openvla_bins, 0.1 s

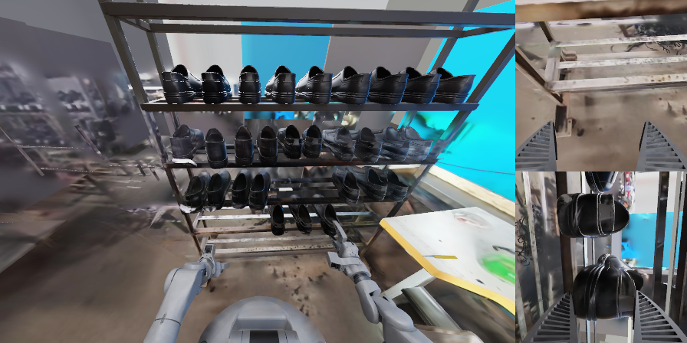R 398 307 781, 4 -40 92, 1 -92 -40, 84. L -215 490 786, -1 44 90, 100 2 0, 119. Base. Camera 559, 1 -84 -54

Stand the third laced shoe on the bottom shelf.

128 129 131 128 128 128 93 128 128 128 128 128 128 252 128 128 128
